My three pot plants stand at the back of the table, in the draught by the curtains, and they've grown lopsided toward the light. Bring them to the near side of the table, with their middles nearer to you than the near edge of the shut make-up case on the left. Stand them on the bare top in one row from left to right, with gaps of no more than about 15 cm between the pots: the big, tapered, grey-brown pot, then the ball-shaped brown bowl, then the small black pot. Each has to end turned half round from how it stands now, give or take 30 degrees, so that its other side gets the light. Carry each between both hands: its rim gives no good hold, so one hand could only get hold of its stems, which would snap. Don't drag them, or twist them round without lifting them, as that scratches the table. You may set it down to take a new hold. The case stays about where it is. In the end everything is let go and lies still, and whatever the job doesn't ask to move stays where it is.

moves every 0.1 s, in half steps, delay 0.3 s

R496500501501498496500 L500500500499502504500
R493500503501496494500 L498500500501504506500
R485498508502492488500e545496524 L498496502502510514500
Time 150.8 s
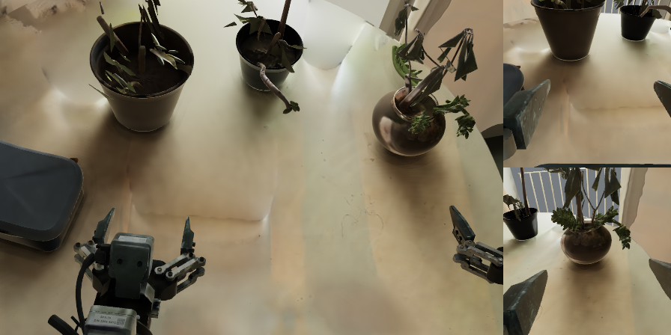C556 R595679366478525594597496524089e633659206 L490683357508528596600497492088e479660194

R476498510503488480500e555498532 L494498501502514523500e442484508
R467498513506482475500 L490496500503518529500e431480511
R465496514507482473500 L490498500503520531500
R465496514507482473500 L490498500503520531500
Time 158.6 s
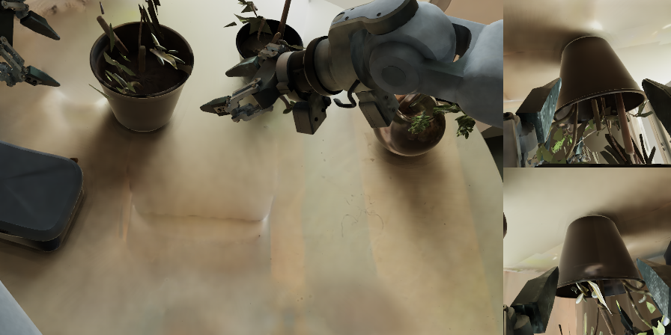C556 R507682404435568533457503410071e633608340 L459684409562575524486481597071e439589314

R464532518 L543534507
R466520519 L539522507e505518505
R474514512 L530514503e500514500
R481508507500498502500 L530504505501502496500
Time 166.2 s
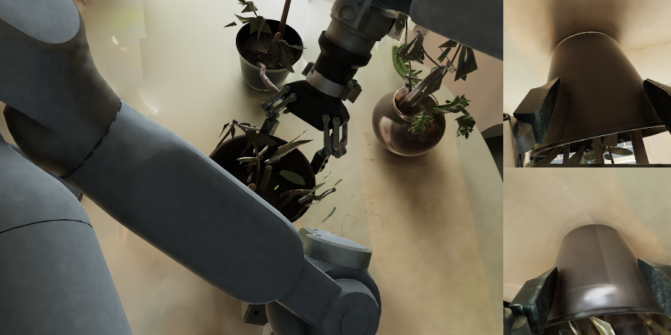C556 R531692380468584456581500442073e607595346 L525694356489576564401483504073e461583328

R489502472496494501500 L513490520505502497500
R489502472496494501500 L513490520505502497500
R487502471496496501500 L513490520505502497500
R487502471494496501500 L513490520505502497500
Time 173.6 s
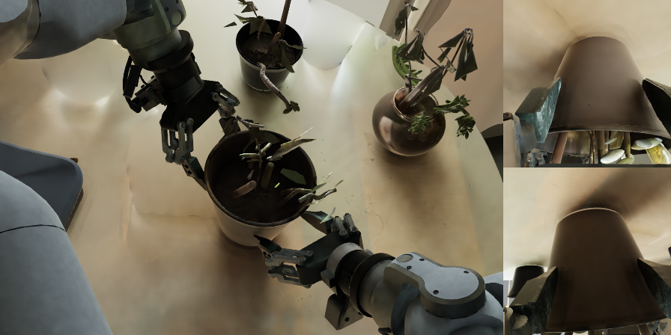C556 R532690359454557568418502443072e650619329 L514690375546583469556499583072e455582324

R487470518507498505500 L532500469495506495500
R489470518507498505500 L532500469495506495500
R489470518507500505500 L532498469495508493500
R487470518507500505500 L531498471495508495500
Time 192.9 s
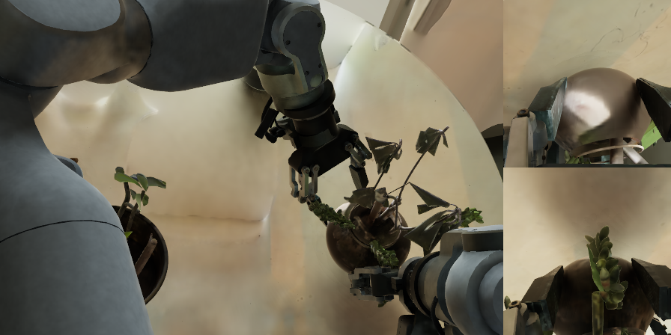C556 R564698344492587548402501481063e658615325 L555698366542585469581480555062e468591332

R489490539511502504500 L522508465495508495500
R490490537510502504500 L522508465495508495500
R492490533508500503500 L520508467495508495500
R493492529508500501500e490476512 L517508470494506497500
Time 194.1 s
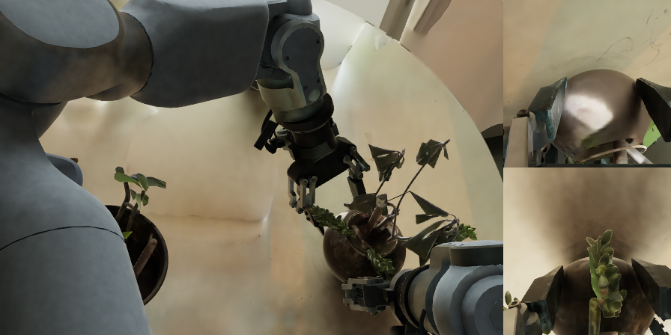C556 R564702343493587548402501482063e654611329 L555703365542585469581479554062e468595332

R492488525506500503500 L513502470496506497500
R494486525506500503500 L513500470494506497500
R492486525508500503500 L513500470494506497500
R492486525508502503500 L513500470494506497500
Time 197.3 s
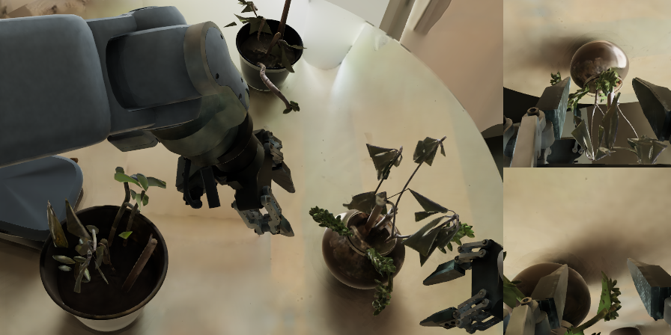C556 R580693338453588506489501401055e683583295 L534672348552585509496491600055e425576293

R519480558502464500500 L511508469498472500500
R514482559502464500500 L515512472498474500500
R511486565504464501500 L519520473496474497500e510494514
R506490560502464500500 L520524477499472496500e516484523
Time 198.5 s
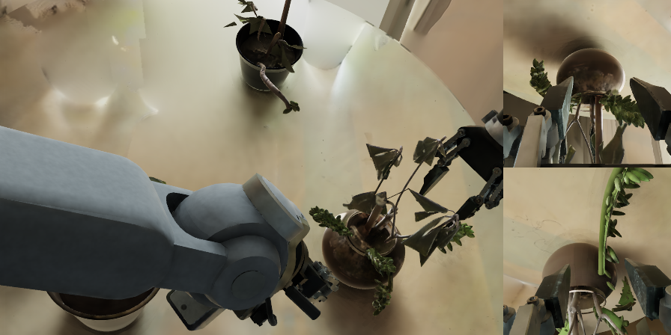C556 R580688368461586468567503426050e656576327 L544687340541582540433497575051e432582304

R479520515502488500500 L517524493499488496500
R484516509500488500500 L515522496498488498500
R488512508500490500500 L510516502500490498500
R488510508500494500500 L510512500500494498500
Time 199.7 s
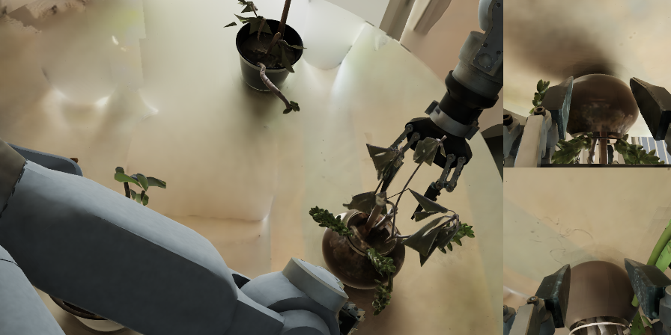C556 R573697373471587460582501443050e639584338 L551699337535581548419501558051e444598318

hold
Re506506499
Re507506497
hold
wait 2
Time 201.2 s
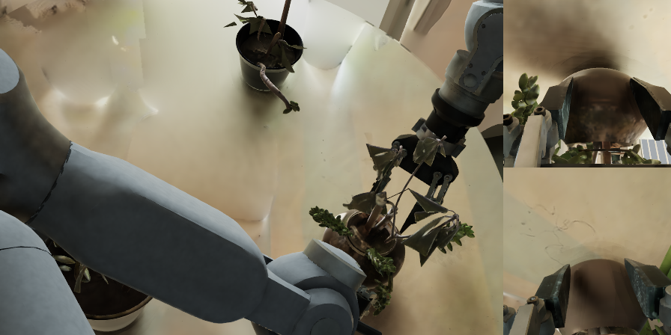C556 R569701368470587461582502442050e640587338 L556703345534581548418501557051e451597323

R478498472495496505500 L513482529507500495500
R475488469495496505500 L515470533509500495500
R471478467495494507500 L516458535509498495500
R471458469495494507500 L516438535509498495500
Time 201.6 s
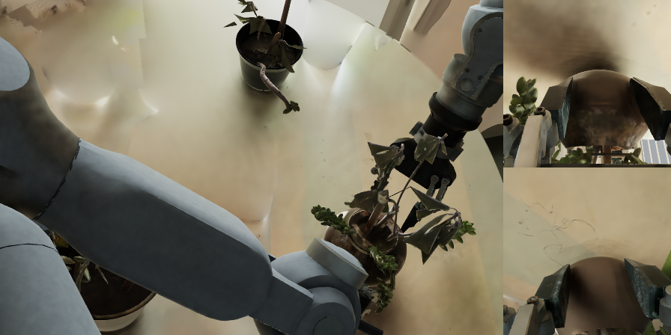C556 R569702368470587461581502442050e641587337 L557703345535580548418500558051e452596324

R473444469495494507500 L516424535511498494500
R472458471495494507500 L516438537511498494500
R473482469495494507500 L515460533509498493500
R473492467493494505500 L515470533509498495500
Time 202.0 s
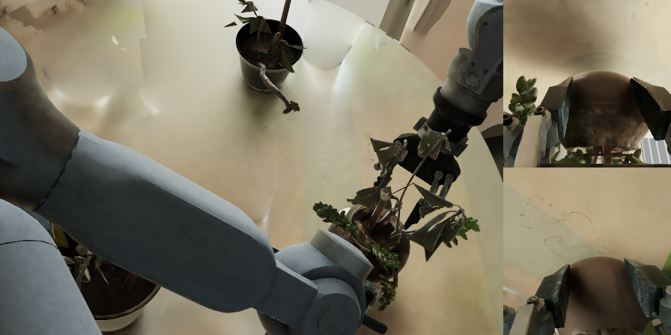C556 R569696368470587462581502442051e643586337 L557698345534581548418500558051e452594324

R473494467493494505500 L515470533509498495500
R473494469493494505500 L514470535511500496500
R473494469495494505500 L514470535511500494500
R473494469495494505500 L514472535511498494500
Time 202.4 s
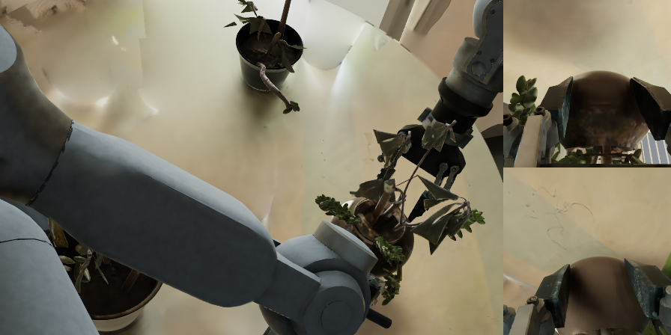C556 R569694368470587462581502442051e643584336 L557696345534581548418500558051e451592323

R473494469495494507500 L515472533509498493500
R473494467493494507500 L517472533509498493500
R473494467493494505500 L517472533509498495500
R473490467495498505500 L513468531509502495500
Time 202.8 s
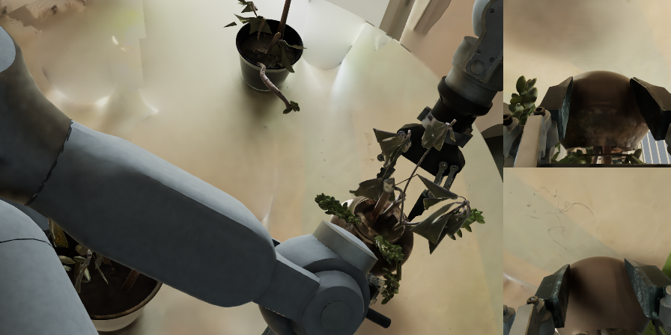C556 R569694368470587462581502442051e644584336 L557696346534581548418500558051e451591323

R473486465495502507500 L511462530509506495500
R476472461495512507500 L507452530511516494500
R477464458495518507500 L505444529511524494500
R475458455495524507500 L501440529509530495500
R477456454495528507500 L502440527509534495500
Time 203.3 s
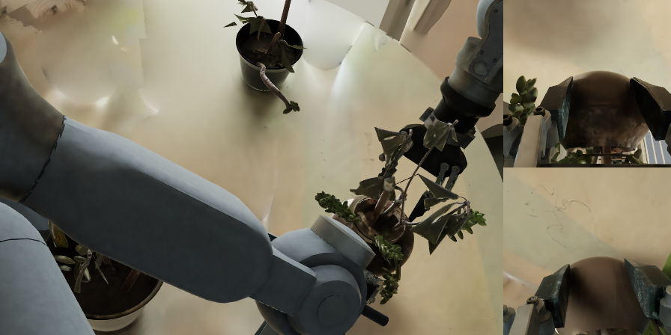C556 R569692367468588464577502437051e647583334 L556694345537581546422500563051e448588320

R475456457497530508500 L504444527509536495500
R474458459497530508500 L506448525507536495500
R471464458497528508500 L506454523505536493500
R468466460497528508500 L507458519505536493500
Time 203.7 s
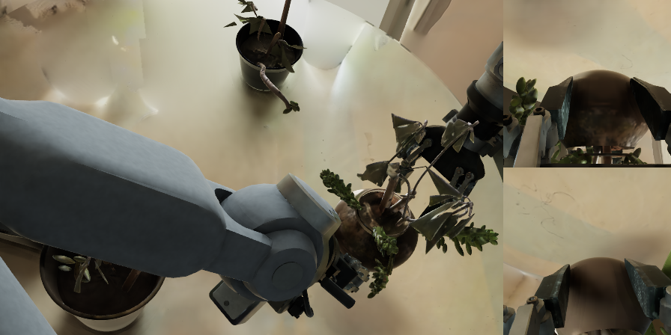C556 R571686363460587472560502420051e657579327 L553687346547580536440500580051e440579312

R466470462499528508500 L507464517505536495500
R466472462499530508500 L510468514505538495500
R464476461499530508500 L511474508503538492500
R461478465501528508500 L511478506501538492500
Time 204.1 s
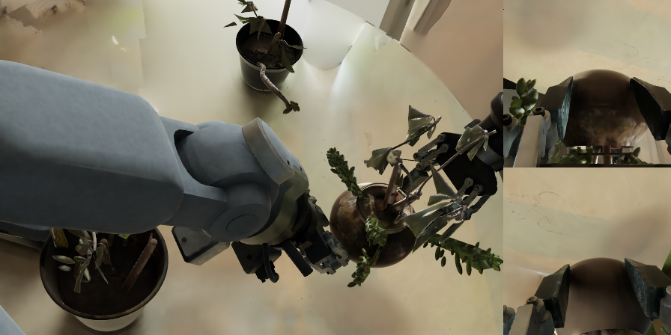C556 R571683360454587483537501407051e666578318 L549684348555581523463499593052e436573307

R459480469501528508500 L511482504501538492500
R458482471503530507500 L510484500501540492500
R454484472503530507500 L509488495499540492500
R452486474503528509500 L510492491499540494500
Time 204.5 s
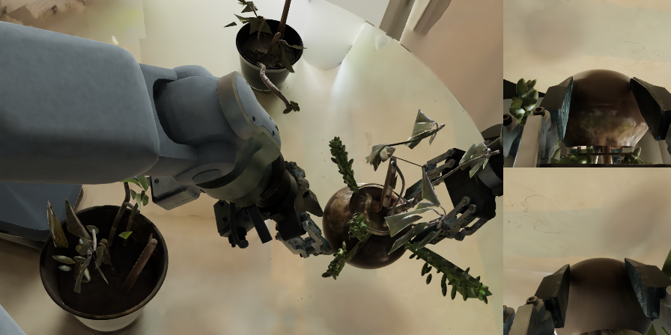C556 R569683355451587495511501401051e672579312 L545683350559581508488499599052e437570307

R451488479505530509500 L510496490499540494500e533496530
R449490479505532507500 L511498486497540491500
R446490483507530507500 L509502483497540493500
R445490489509530508500 L509504481497540493500
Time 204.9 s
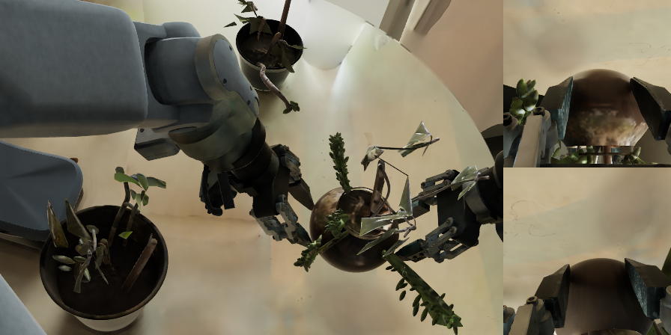C556 R565684350452587508484501401051e675583309 L540684352559581493514499599052e442569311

R443492490507532509500e471498538 L508506477497540493500
R440492494509532508500e459492552 L506510475495540493500
R441492500511532506500 L506510475495540493500
R439494500509534508500 L505512472495542493500
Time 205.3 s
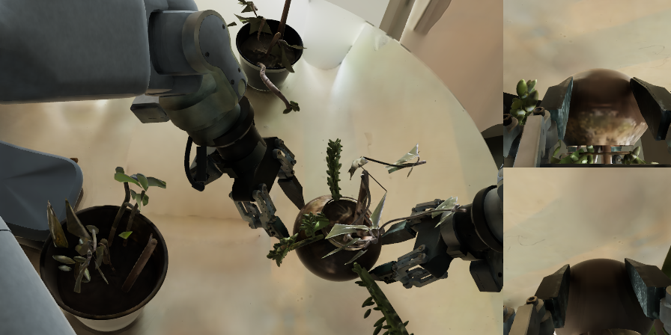C556 R559687344456587520459500409051e673587312 L535687352555581478539499592052e447571316

R435494499509534510500 L501512468495542495500
R435494501509534508500 L500514465495542495500
R437496501509532508500 L502518462495538495500
R437498503509530508500 L503522460495536495500
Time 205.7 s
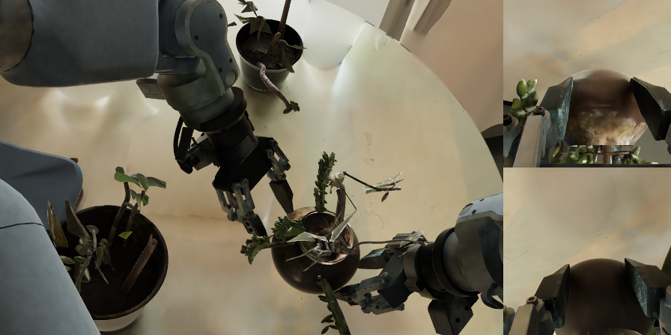C556 R551691339463587532437501422051e661591324 L530690353547580464561499579052e453575321

R444500507509526508500 L505524458494530497500e510546514
R451502514509520508500 L509524461494524497500e500548510
R466496523507512505500 L518512465493516493500
R473496528507508505500 L521514469493510495500
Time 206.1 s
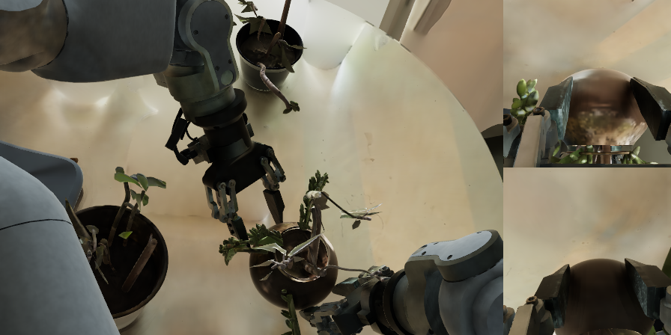C556 R543695332470587539422502437051e646600335 L526695351537581455578499563052e457580325

R476498532509508508500 L523516471495510495500
R478496533509508508500 L523514469495510495500e498534502
R480494533509506506500 L523510471495506493500e492536499
R484494534509502506500e486488508 L525508474495504493500
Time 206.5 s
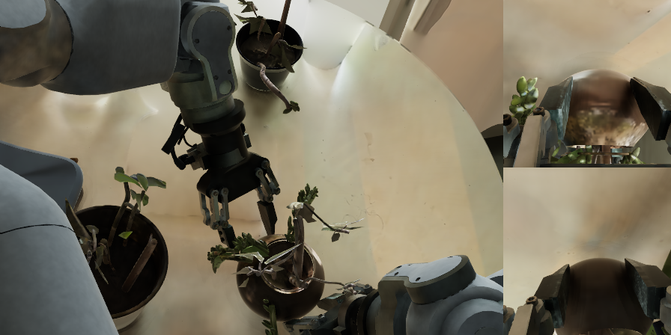C556 R540699330472587540419501441051e639605338 L524699350534581452581500558052e456586326

R484494534509502506500e489484506 L524508476495504495500
R488492533508502503500 L522506479497504495500
R489492529508502503500 L519506481497504495500e496522499
R489492527506502503500 L517504481496504497500e494524499
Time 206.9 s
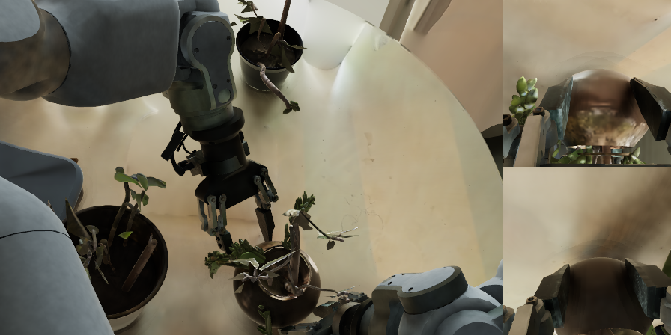C556 R540701330472587540419501442051e637606339 L524702349534581452582500558052e455590326

R489488527505502505500 L517502481494504497500
R487486526507502505500 L517498481497504495500
R487486526508502503500e493490505 L516498480497504495500
R490488525508502503500e493490505 L516498478497504495500
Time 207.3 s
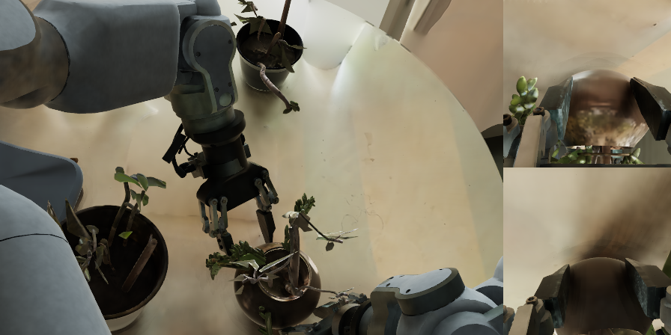C556 R540702330473587540419501442051e636606339 L524703349534581452582500557052e455592325

R490488525506502503500 L518498479496504497500
R490486525506502503500 L518498479496504497500
R490486525506502503500 L518498479496504497500
R490488525505502505500 L518498479496504497500
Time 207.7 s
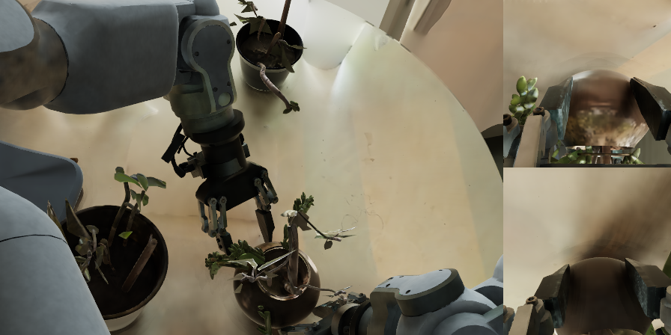C556 R540702330473587541419502442051e636605340 L524703350534581452582500558052e455592325

R489488527507502505500 L517498481497504495500
R490486525508502503500 L517498481495504495500
R490486525506502503500 L518498479494504497500
R488486524506502503500 L516498478496504497500
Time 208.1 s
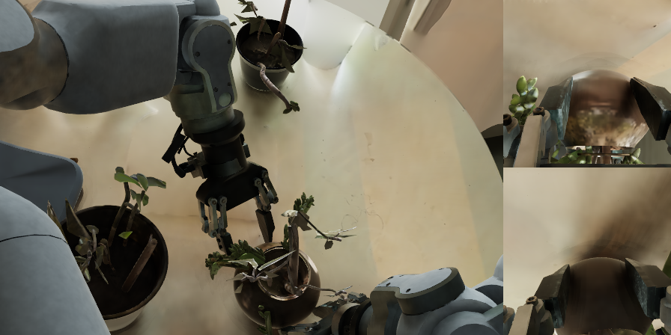C556 R540702330472587540419501442051e636605340 L524703350534581452582500558052e455592325

R488486524505502505500 L516498480
R494492513504502503500 L508498491498502498500
R498498500500500500500 L500500502500500500500
R506488489 L492492513
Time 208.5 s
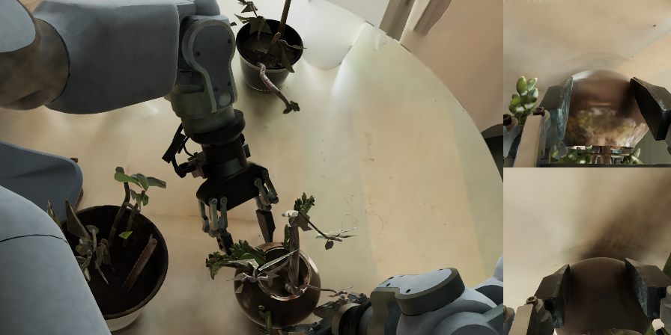C556 R540702330473587540419501442051e636605339 L524703350534581452582500558052e455592325

R514478478 L484482524
R526478490502492500500 L485486526502494500500
R537484510502486498500e552452480 L496492526502486500500
R551486535505482497500e575440466 L496496524498478498500
R553482547507478497500 L493496527499474496500
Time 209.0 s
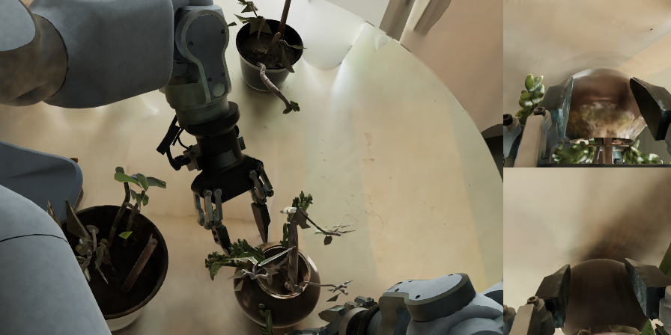C556 R543699328472587540420502440050e640602338 L522700353535581452581500559051e454592325

R552484549505482497500 L489498527499476496500
R541486556507482497500 L491498529499478496500
R535486569509482497500 L492496535499476494500
R533488567509484497500 L490496533499476494500
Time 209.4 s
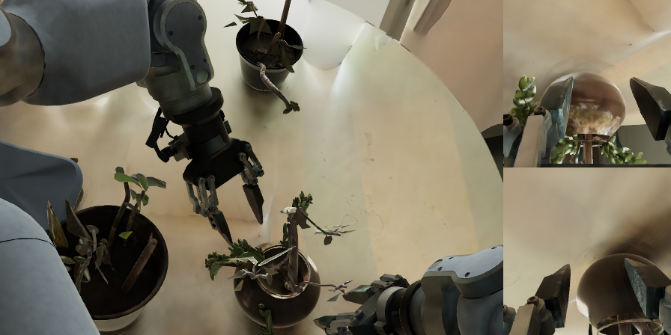C556 R552697335467587537431505428050e653592331 L521699358545579458570498571051e451592323

R525490569510486500500e539488464 L488498534499476496500
R518492574510484502500e531494471 L490498537499476494500
R515494569508486501500 L490498537501478494500e480518484
R512494573508488499500 L488500536501478494500e480518484
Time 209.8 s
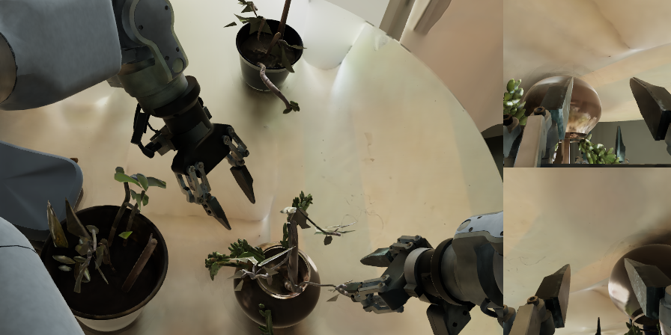C556 R557695347463585537442510419050e663586323 L520698365555577466556496582051e447594320

R508494574510484500500 L493498539501476492500
R506494572510486502500 L490498537501478494500
R504494570508488501500 L487498538501478494500
R501494575510484502500 L489496543501476492500
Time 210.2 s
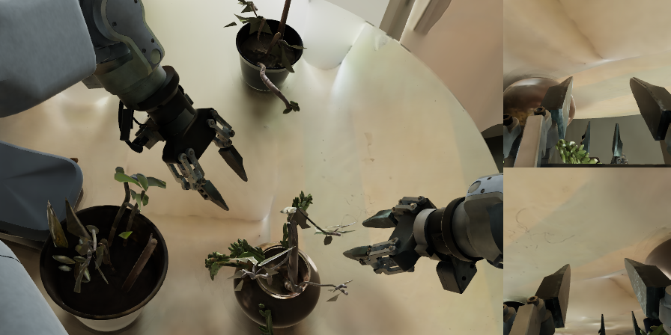C556 R559694361457582537452514413050e666584320 L518698373563574477541493591051e443596318

R500492571510486502500 L489498539501478492500
R502496571510488502500 L489498541501476492500
R498494573510484502500e490508510 L488498545501474492500
R502496569508486501500e490510510 L487498540501478494500
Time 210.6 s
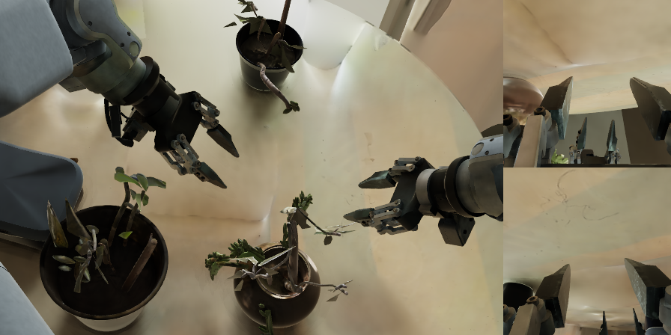C556 R559693375452580537462519410050e665582320 L516697381570570489525490596051e441598315

R500494571508486503500 L487498538503478494500
R499494575510484504500 L488496545503476494500
R502496571510486502500 L490498537501478494500e496492497
R503498567508486501500 L492498537503478492500e498490498
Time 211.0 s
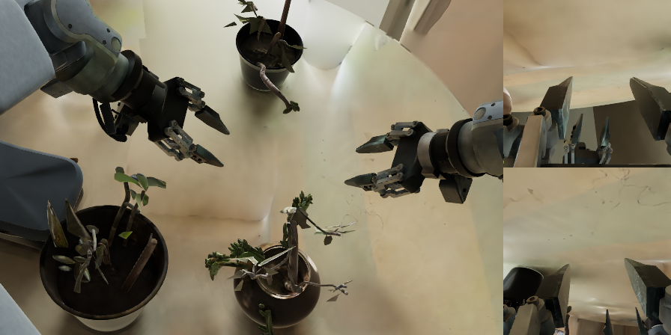C556 R558692388446577535473523407050e662583323 L514696391574567503507487599051e439600313

R502496571508484501500 L485500538503476494500
R504496570508486501500 L488500533501478496500
R504496570508488501500 L492500533503478494500
R502496573510486502500 L494498537503476492500
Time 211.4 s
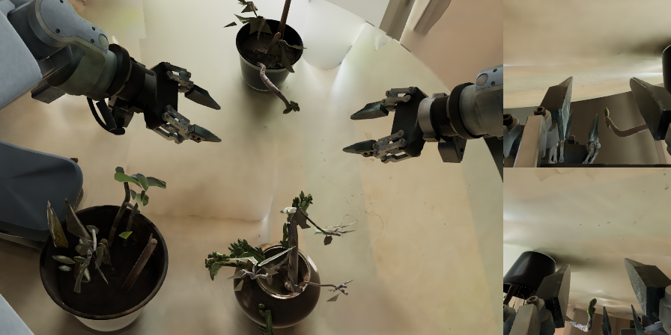C556 R558691402441573533483529406050e658583327 L511695400576562519488485598051e437599312

R500494569510488502500e474526522 L493500529501480494500
R500494569508488501500e472530522 L495498532503480494500e500492500
R498494569508488503500 L494496535505478495500e500490500
R501494567508490503500 L494502525503480496500
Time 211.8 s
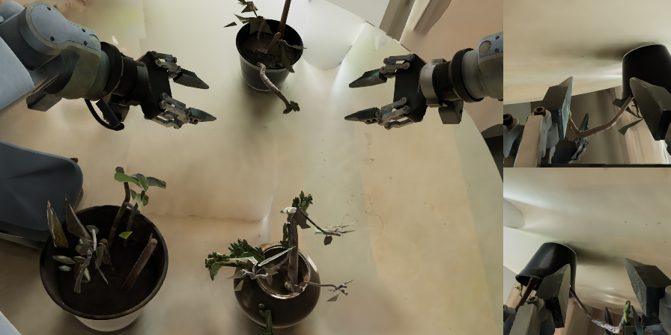C556 R559690416437571531492534406050e652586332 L509694408574559533471483594051e435600310

R501498541504494501500 L500500512501488496500
R501500533504496501500 L500502510500492498500
R495498530504494503500 L500500514502490498500
R497498532 L500500512503490496500
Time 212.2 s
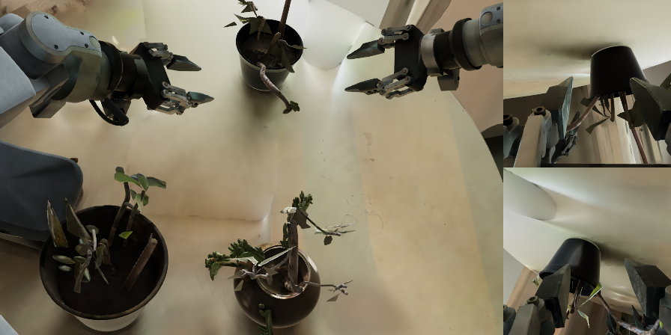C556 R559688427434569529498538407050e646591335 L507694415570555545457482589051e435600309

R498498526502496500500 L503502509501494496500e507492507
R497498520 L501502506498494498500e509488510
R497498518502498500500 L499502508500496500500
R496498510
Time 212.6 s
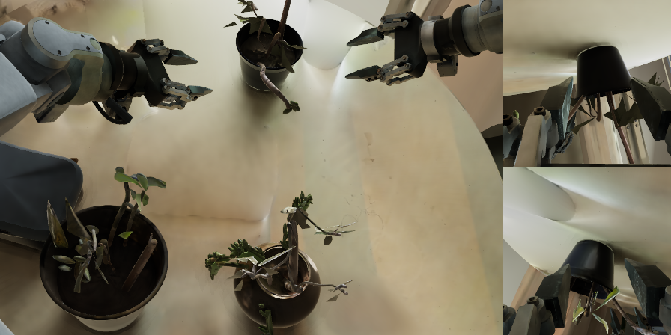C556 R559688433432568528501539408050e642593338 L507693418568553551451482585051e435600309

R497498508502498502500 L502502502500498500500
R496500510 L501502506500496500500
R496500513502496500500 L503502507500494500500
R494498511 L506502503
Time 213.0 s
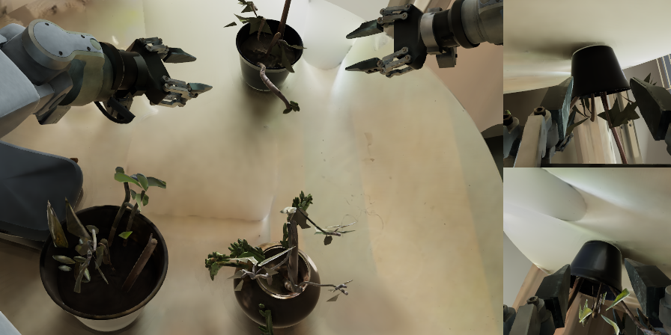C556 R559688436431567528502540409050e639595339 L506693420567553553448481584051e435599310

R497498506 L509500497
L505500497e505492505
R496500497 L505500497e505492505
R496500497 L505502497
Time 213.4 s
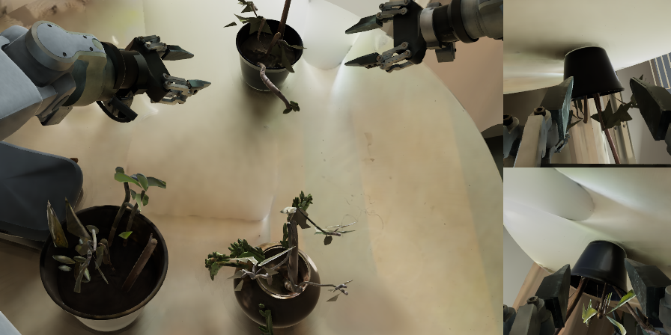C556 R559687438431567528503541409050e637596340 L506693421565553555446481582051e435599310

R496500497 L505502497
hold
hold
hold
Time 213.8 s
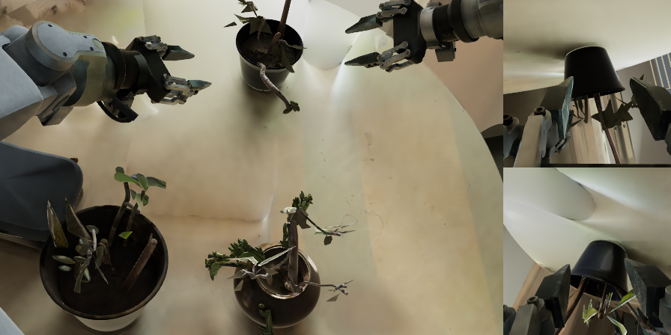C556 R559687438431567528503541409050e637596340 L506693421565553555446481582051e436598311

hold
hold
hold
R475518502 L520508512
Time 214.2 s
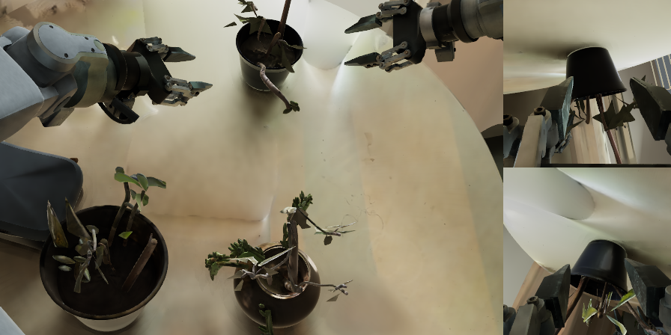C556 R559687438431567528503541409050e636597340 L506693421565553555446481582051e437598311

R450536506 L541518523
R459530501 L532516518
R460528507 L526518525
R455532517 L536522539
R449532512 L543520534e550512539
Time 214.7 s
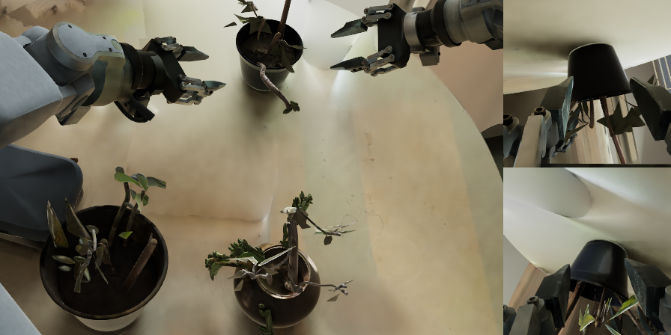C556 R551692437430567526505541409050e631600341 L513695423566552554447482583051e441600315

R461524505 L528514527e541504531
R470516509 L514516525
R473510506 L515508521
R475506502 L514506513500500498500
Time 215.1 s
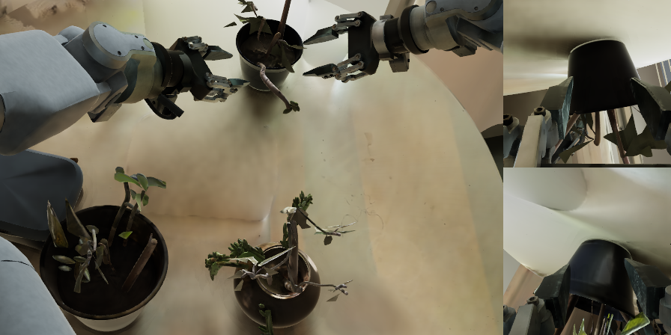C556 R543698439430567527504541409050e624605343 L521699429566552554446482583051e448603321

R480502499500500502500 L513500508
R475498492499498504500 L518496503502502498500e516492511
R470496487499496504500 L524490500503502496500e516488511
R465494482499494506500 L527490498
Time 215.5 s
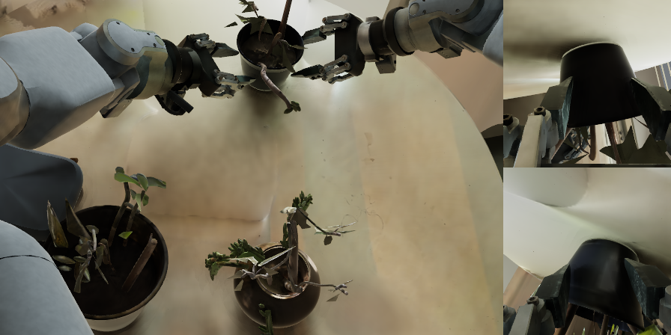C556 R540699440431567528503541409050e621606344 L523701432565552555446482582051e452604323

R461484479499494506500 L531478497501506496500
R457476479499494506500 L535468498501506494500
R459456477497494506500 L535448498503506494500
R459442477497492506500 L533434495503506494500
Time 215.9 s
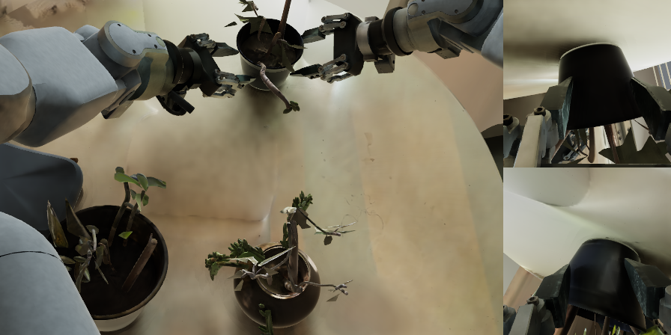C556 R540699441431566528503542409050e621606344 L523701432565552555445481582051e453602324

R459456479499492506500e510486500 L535446498503504494500e504464503
R459480477499492506500e502500498 L535470496501504496500e509480506
R462494473497494506500 L536488492501506496500
R462496473497494506500 L536488492501506496500
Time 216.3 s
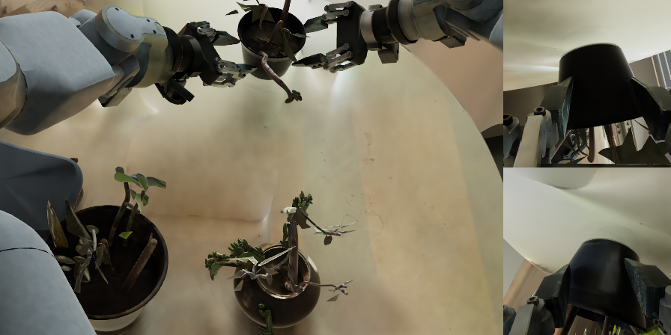C556 R539691441431566529503542409051e623603344 L523693433565551556445481581051e451598323

R462494475497494506500 L536484494501506496500
R461492477497492506500 L535484496503506494500
R461492477497492506500 L535484496503506494500
R461492477499494504500 L533484495501506496500
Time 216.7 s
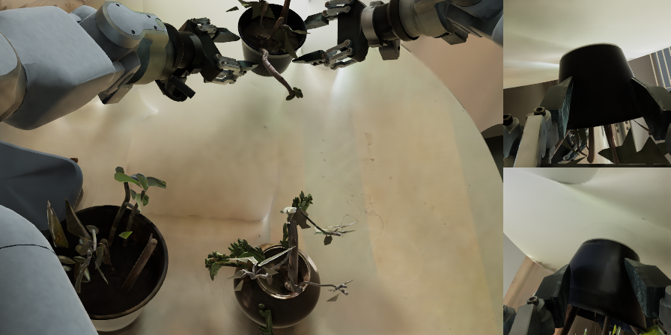C556 R539692441431566528502542409051e624603343 L523693433565552555445481582051e452597324

R459492479499494504500 L533482497501506496500
R461492477499492506500 L535482496503506494500
R461492477499492506500 L535482496503506494500
R461492477499494506500 L535484496503506494500
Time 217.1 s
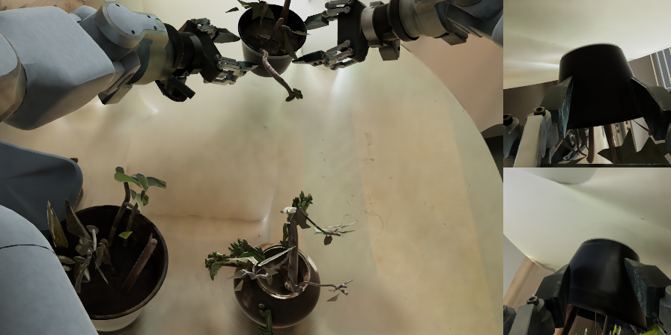C556 R539692441431566528502541409051e624603343 L523693432565552555445482582051e452597324

R461492477497494504500 L535484496501506496500
R461492477497492504500 L535484496501504496500
R461494477499492506500 L535484496501504494500
R461492477499492506500 L535482496503506494500
